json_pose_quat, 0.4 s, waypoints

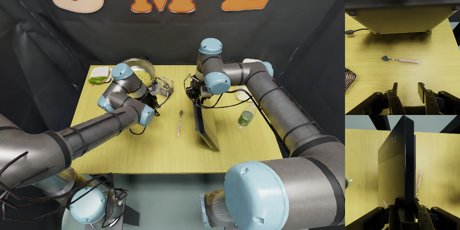R 447 -126 246, 0 1 -100, -3 100 1, 31. L 446 77 167, 2 -41 -91, -100 1 -2, 45. Camera -91 11 956, 54 -1 -84, -1 -100 1
{"right": {"position": [0.447, -0.126, 0.246], "rotation": [0.002, -0.014, 1.000, 0.007], "gripper": 0.031}, "left": {"position": [0.446, 0.077, 0.167], "rotation": [0.140, 0.686, -0.697, 0.154], "gripper": 0.045}}

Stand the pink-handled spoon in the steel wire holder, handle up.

{"right": {"position": [0.447, -0.126, 0.248], "rotation": [0.004, -0.014, 1.000, 0.009], "gripper": 0.000}, "left": {"position": [0.445, 0.065, 0.154], "rotation": [0.150, 0.699, -0.682, 0.156]}}
